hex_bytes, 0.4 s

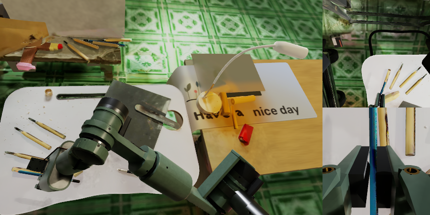R -210 642 137, -46 88 8, 15 0 99, 6. L -530 376 71, 1 100 1, -15 -1 99, 75. Camera 703, 14 86 50, 99 -16 0

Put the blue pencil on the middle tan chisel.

867703A018DB7F3681FFF800800800800800800000
